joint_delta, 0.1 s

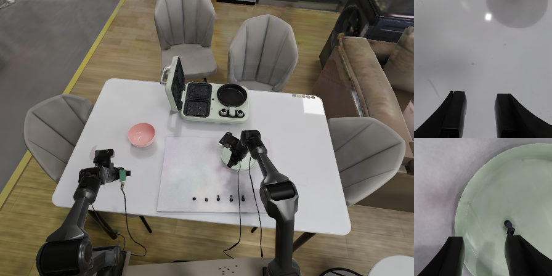R joints 14 126 -104 7 63 -46, 454 -131 69, 12 15 -98, 85 -52 2, 33. L joints 10 73 -43 -5 36 6, 292 347 143, 47 9 -88, 17 -98 -1, 24. Camera -99 -29 1029, 56 3 -83, 9 -100 3

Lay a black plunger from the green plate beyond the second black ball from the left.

R468564391529551404501 L500500500500500500499
